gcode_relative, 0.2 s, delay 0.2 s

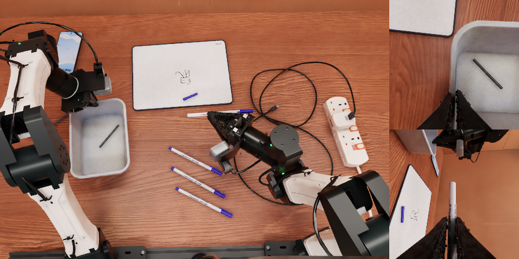R 316 -26 170, 59 80 -6, 8 2 100, 8. L 401 285 87, 1 -38 -93, -99 -12 4, 2. Camera 7 24 905, 35 -1 -93, -3 -100 0

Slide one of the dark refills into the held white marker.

T1 G91 G1 X0.0 Y0.0 Z0.0 A0.0 B0.0 C0.0 S0.0
T2 G91 G1 X2.7 Y-5.8 Z-0.2 A0.0 B0.5 C-1.2 S0.0
